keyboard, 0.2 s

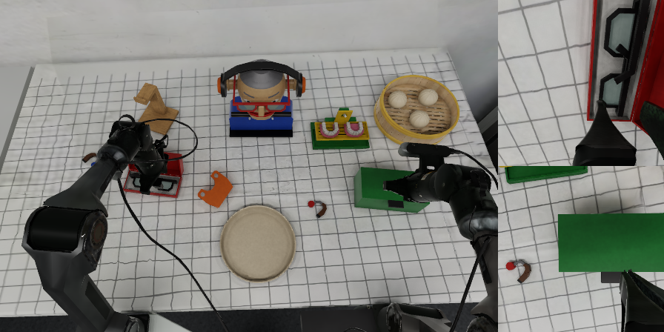R 341 718 282, 3 95 31, 99 0 -11, 0. L -261 800 356, 0 100 -1, 15 1 99, 39. Camera 857, -3 90 44, 100 3 0

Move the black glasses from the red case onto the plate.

L> d1 f9 s1
